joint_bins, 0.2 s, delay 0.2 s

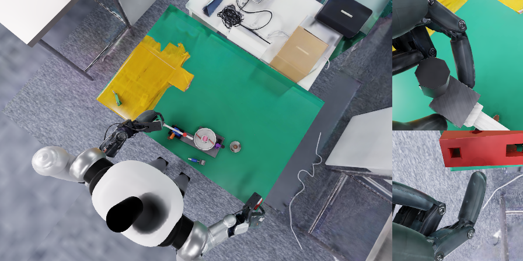R joints 14 0 -29 -95 46 -1 27, 268 -509 44, 41 1 -91, 18 -98 7, 36, tips 80 128 64, 55 134 144, 33 96 74, 11 104 76, -12 113 68. L joints 13 -2 -4 -115 -37 -25 22, 317 178 140, 22 -65 -73, -97 -19 -12, 25, tips 46 -127 86, 4 -132 147, -10 -96 73, -31 -98 75, -50 -97 68. Camera 291 -68 1117, 11 7 -99, 59 -80 1

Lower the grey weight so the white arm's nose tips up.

128 128 128 128 128 128 128 103 128 128 128 128 128 128 128 128 128 128 128 128 128 128 128 128 129 134 147 142 135 103 40 128 128 128 128 128 128 128 128 128 128 128 128 128 128 128
